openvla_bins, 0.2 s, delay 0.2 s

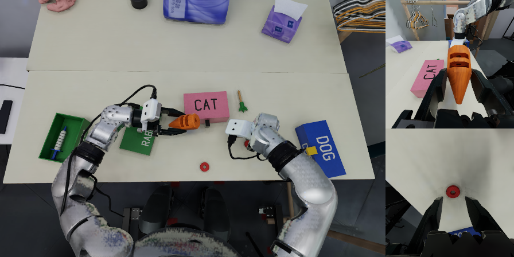R 193 44 679, 8 31 95, 33 -90 27, 42. L -29 -15 580, 97 11 20, -4 95 -30, 40. Camera 691, 3 -27 -96

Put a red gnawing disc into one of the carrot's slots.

128 129 133 128 128 128 130 128 128 128 128 128 128 0
